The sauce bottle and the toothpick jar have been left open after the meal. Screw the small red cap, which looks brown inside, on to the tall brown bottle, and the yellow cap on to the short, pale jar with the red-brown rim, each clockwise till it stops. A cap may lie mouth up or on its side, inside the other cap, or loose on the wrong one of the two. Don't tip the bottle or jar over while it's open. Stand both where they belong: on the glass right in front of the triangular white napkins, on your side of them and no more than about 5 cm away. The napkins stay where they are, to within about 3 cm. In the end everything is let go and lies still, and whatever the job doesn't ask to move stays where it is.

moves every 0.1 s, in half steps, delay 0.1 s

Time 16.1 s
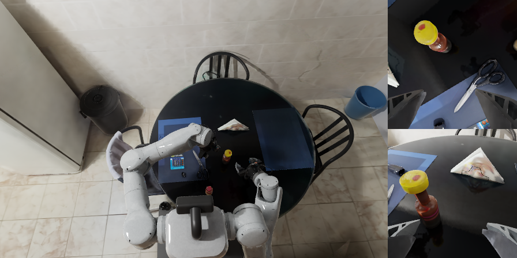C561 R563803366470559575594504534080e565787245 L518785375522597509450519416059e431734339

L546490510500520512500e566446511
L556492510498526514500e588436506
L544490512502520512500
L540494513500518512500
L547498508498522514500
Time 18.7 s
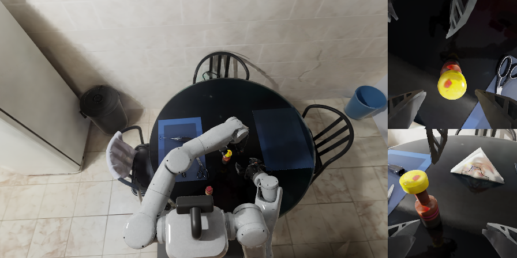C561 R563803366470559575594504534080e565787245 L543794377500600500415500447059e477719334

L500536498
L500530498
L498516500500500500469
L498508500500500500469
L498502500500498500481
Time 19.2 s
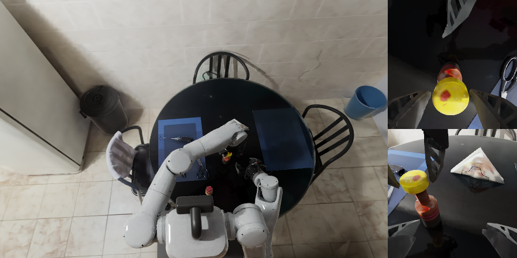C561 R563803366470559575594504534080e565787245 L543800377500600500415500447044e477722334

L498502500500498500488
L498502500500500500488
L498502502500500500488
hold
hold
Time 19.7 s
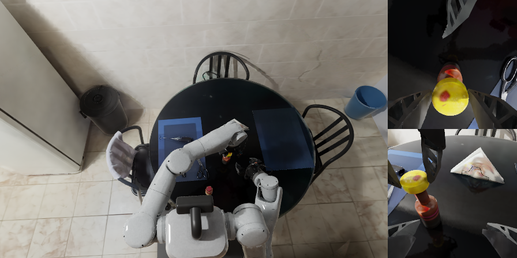C561 R563803366470559575594504534080e565787245 L543800377500600500415500447040e477722334

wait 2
L500486500
L500470500
L484450488
L470442476
L457470466e432444518
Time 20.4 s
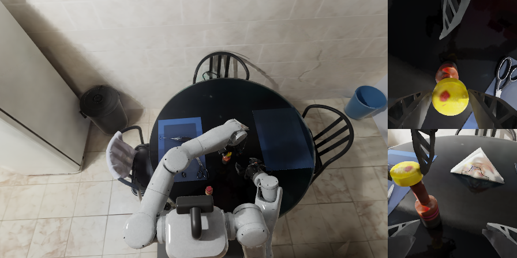C561 R563803366470559575594504534080e565787245 L541795376500600500416500446040e473718336

L453504456e433458513
L440524458
L464514471
L468518470
L461526465
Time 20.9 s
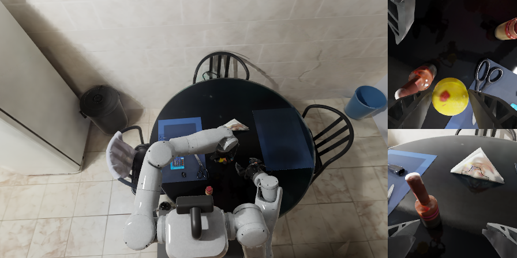C561 R563803366470559575594504534080e565787245 L530796367500600500416500446040e458711339

L448534459
L468520472
L468522472e476492499
L461530467e466496501
L448536461
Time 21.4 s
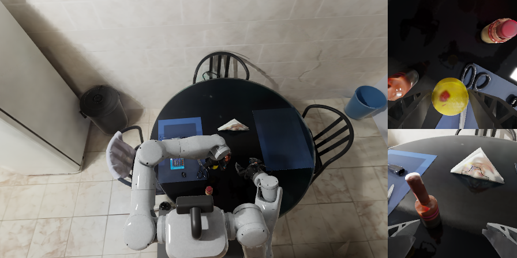C561 R563803366470559575594504534080e565787245 L521803359501600500416501446040e448711340

L468522474
L468524472
L459532469
L448540459
L468524472
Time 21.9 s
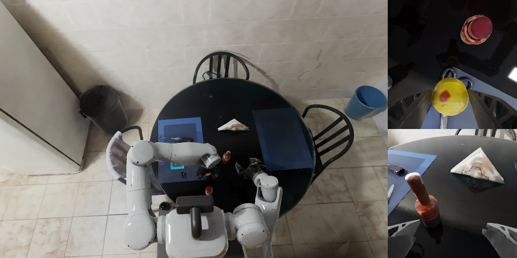C561 R563803366470559575594504534080e565787245 L511810351501600501416501446040e439712340

L468524472
L460532471
L446542461
L466526474e471520498
L468526474e471524496
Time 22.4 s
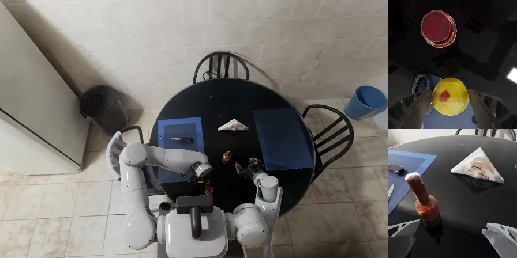C561 R563803366470559575594504534080e565787245 L501818344500600501415501447040e431715339

L462534471
L455540464
L466528474
L480528485
L485530492
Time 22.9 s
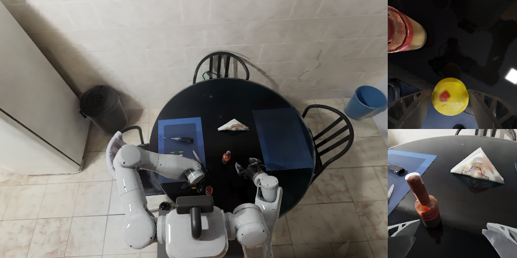C561 R563803366470559575594504534080e565787245 L493826338500600500415500447040e425719338

L484532490
L489526493
L491520495
L492516499
L494510501
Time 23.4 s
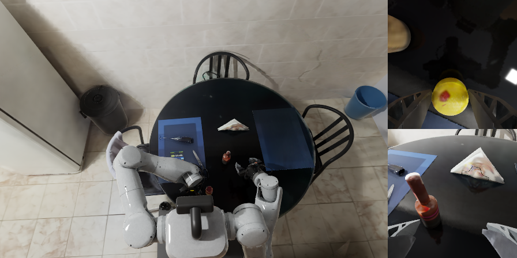C561 R563803366470559575594504534080e565787245 L490832336500600500415500447040e424723338

L496508501
L498508502
L498510502
L501512504
L500512502
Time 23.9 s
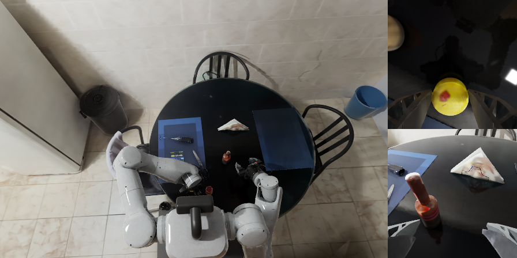C561 R563803366470559575594504534080e565787245 L489835335500600500415500447040e424724338

L502508502
L500502500
hold
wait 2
R490514501511494505489 L502502502500500500520
R480530503521488509489 L502502502500500500520
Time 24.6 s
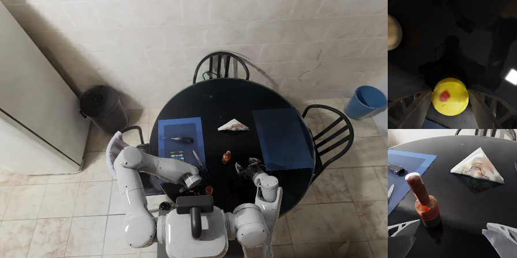C561 R563802366469557576593503535078e564787244 L489836336500600500416500447043e424725338

R473558492520488511493 L500500502500500500514
R466568489518488510500
R468558488511492509500
R465554499514492510500 L500486500
R459556510520488511500 L500472500
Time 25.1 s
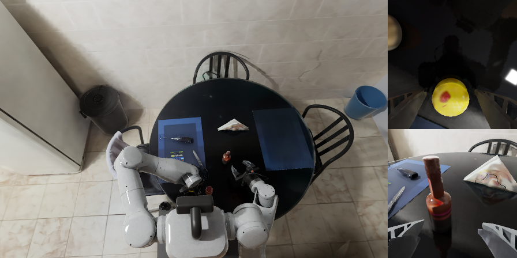C561 R556814366458540581589502545069e556786240 L489836335500600500415500447058e424725338

R471546506511492509500 L500474502
R481522511511492507500 L506458503
R483506521519488507500 L510438499
R488508518515490506500 L510446503
R495504509505496503500 L524454499502500500492
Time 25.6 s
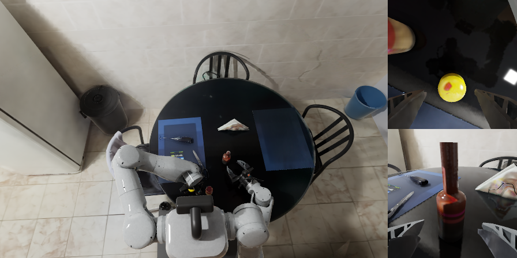C561 R550820369448524582585500553069e555789243 L491826335500600500415500447058e423719337

L541450492500498502491
L548452493502500500494
L548454495e523496507
L547450491e527496506
L547456491
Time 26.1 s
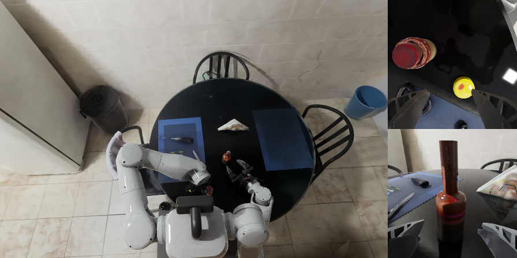C561 R550821369447523582584500554069e555789245 L499814333499600500416499446051e429715338

L544454494
L542454494
L540456496
L526468498
L524482497
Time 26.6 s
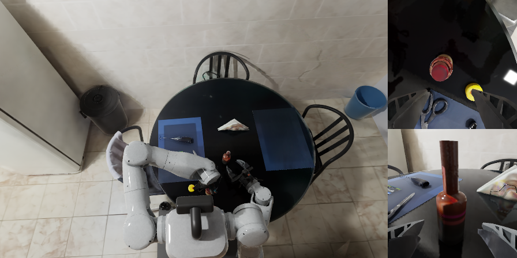C561 R549821369447523582584500554069e555789245 L509804331499600500416500446050e436712339

L525492494
L525494494
L520494495
L514496496
L506504497
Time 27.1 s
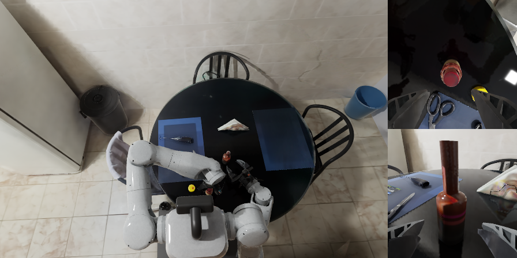C561 R549821369447523582584500554069e555789245 L515802330500600501416500446050e440712340

L502508498
L500510500
L500510500
L500510500
L500510500
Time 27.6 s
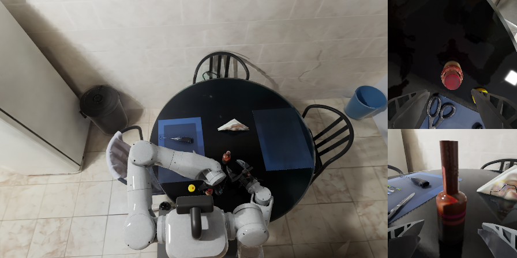C561 R549821369447523582584500554069e555789245 L515804330500600500416500446050e441713340

L500506500
hold
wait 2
R490506516 L500522498
R478510529 L497542496
R475510536 L495548495
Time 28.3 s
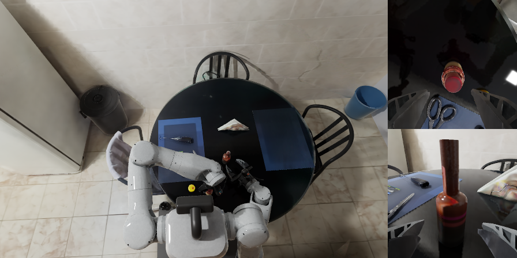C561 R548821371447523582584500555069e555790246 L515807330500600501416501446050e442715340

R477510536 L497544496
R480510533 L498534498
R482510529 L498528498
R485508522 L500514500498498500463
R488506518 L500506498498500500463
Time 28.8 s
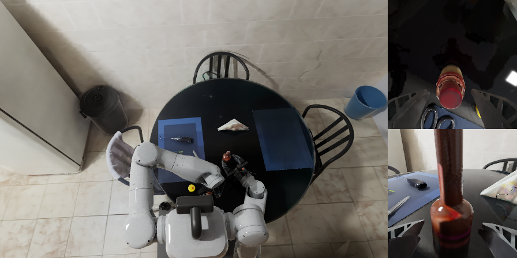C561 R543823379447523582584500555069e554792252 L515816330500600501416500446044e443720341

R495504511502502500464 L500500498500500500476
R499504504502502500464 L500500498500500500484
R500504500500500500477 L500500498500500500484
R500504500498500500488 L500500498500500500484
R500504500498500500488
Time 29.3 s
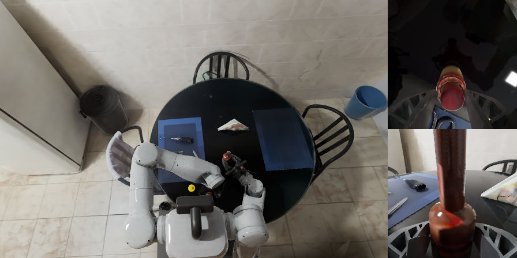C561 R542823381447522582584499554046e553793254 L515817330500600500416500445030e443720341

R500504498500500500488
hold
hold
R500504500 L500484500
R500506500 L500470500
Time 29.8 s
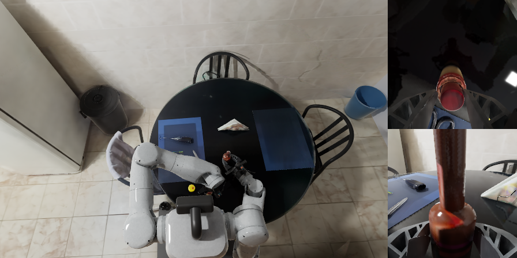C561 R542823381447522582584499554046e553793254 L515816329499600500416500446030e443720341

R500506500 L506448515500486498490
R500504498 L510434527500472498490
R502504498 L512446527502476500490
R502504498 L520460540502480500490
R502504498 L528468553502476500490
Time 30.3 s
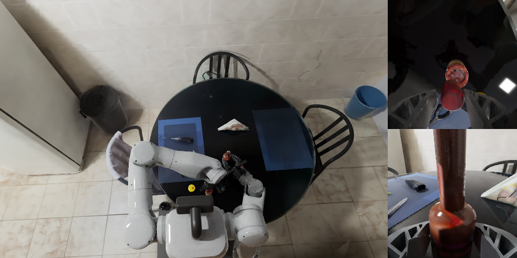C561 R542823381447521582584499554046e553793254 L516805333499600499425499434030e442716341

R502504498 L531468564502474498490
R502504498 L531468562500474498490
R502504498 L531468564502474500490e530478496
R502504498 L531470562502474500490e536476495
R502504498 L529470567502474500490
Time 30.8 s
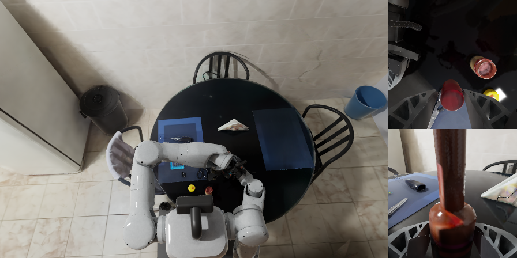C561 R542823381447521582584499554046e553793254 L524798346500600499441499419030e448713340

R502504498 L528468569502472500490
R502504498 L529466563502474500490
R502504498 L531464560502474500490
R502504498 L531462562500474500490
R502504498 L529464561500474500490e552476485
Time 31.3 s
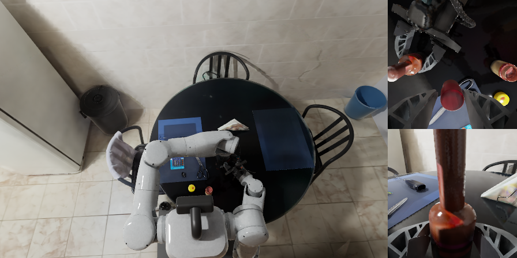C561 R542823381447521582584499554046e553793254 L531790362500600500461499408030e457710339

R502504498 L524472557502476500490e550478483
R500504498 L518478556504480501490
R502504498 L514484544502482500490
R502504498 L513488535502486500490
R502504498 L512492527500488500490
